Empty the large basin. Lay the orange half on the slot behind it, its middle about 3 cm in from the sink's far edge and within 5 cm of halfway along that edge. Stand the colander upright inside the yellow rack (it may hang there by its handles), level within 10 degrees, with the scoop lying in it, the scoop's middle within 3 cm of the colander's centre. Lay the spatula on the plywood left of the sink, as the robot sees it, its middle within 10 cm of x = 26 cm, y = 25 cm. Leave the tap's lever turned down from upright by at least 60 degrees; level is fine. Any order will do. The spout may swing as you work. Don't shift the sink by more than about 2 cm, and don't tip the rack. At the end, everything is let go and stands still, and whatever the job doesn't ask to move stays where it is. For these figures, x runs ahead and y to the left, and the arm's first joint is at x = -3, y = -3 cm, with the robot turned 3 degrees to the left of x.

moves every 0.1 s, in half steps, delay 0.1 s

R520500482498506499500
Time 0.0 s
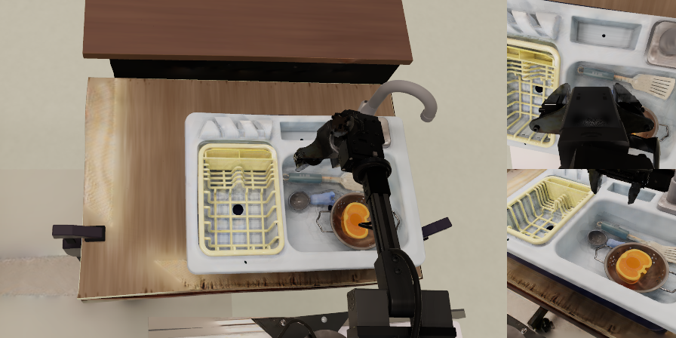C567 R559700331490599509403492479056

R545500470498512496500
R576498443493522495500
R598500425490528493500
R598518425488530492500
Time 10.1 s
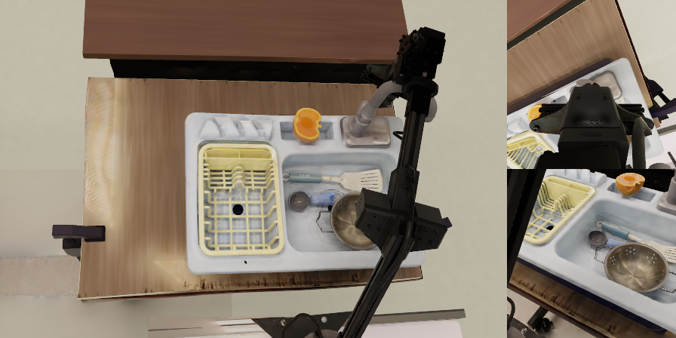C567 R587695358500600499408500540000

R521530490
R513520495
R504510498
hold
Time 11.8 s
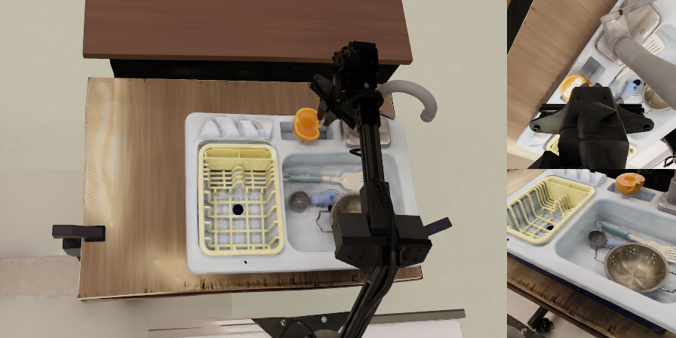C567 R563697345502599489441510580004

R557512418493560493513
R577514420493564493510
R571530430493560493512
R556544439492554494507
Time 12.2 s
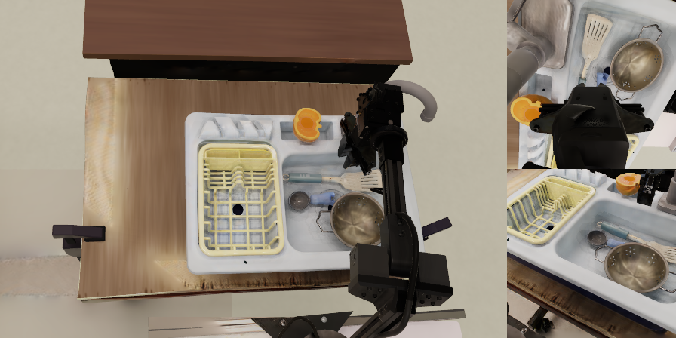C567 R575701330501598482480517596019

R532552461495530497500
R518552478498510499500
R505532489
R501512496
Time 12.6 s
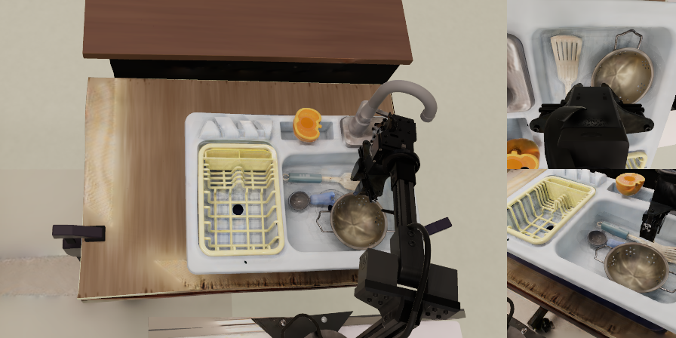C567 R579709324500598481492519598022

R503504499
hold
R502516497500504500500
R503530495
R503534492
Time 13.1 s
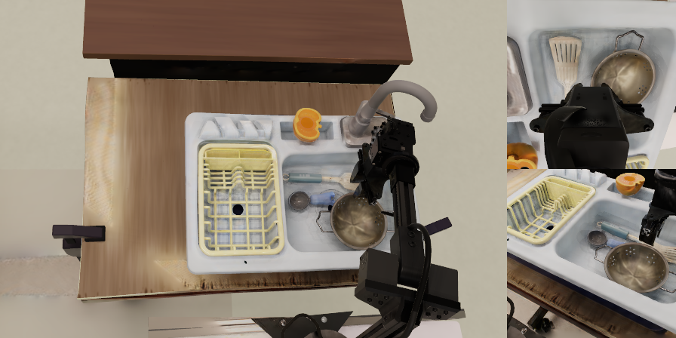C567 R579711324500598483493517598022

R501536491
R501526496
R501518496
R499510497498504499477
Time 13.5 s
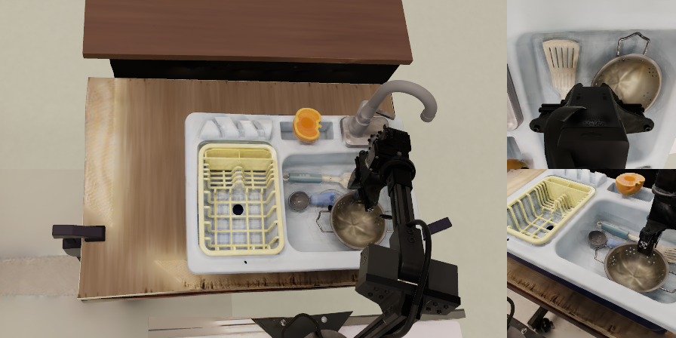C567 R580715324500598482493518598022

R499508497497504501477
R499508497497502501489
R498506499498502499492
R500506500498502499492
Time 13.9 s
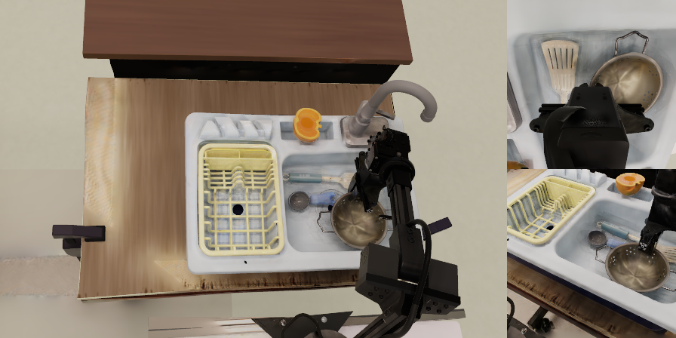C567 R580715323500598482494518598008

R501506498497502501492
R498478499
R499452502
R492414504
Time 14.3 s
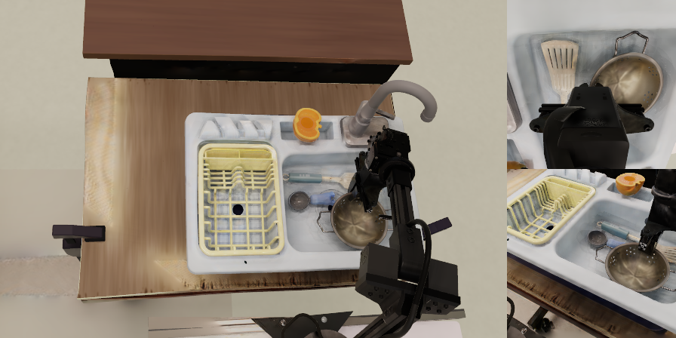C567 R579714322499598479494521598008

R484380509
R472392512508500498492
R462426510507498497492
R471460504
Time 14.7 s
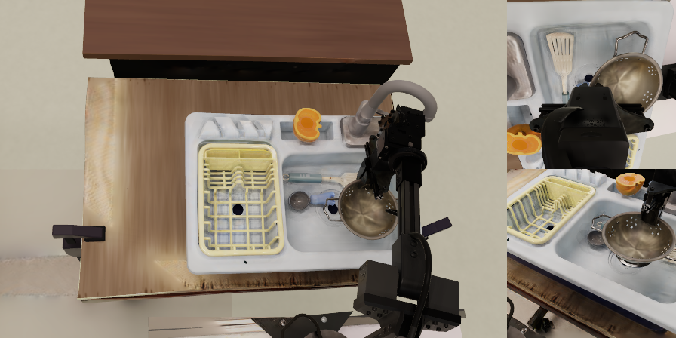C567 R576698324500598479496521598008

R486476503
R496484499
R497484501
R497486501
R497484501
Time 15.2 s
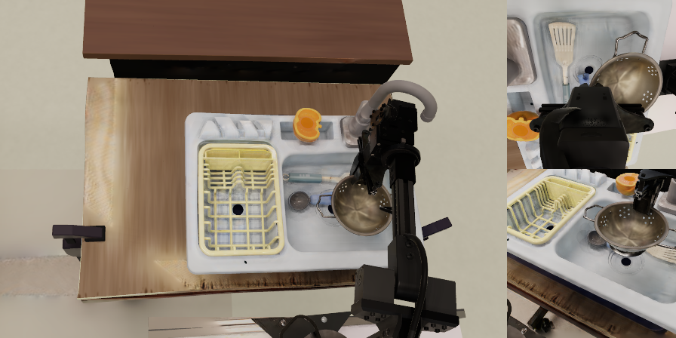C567 R574696324500598479495520598008

R497490501
R499494502
hold
hold
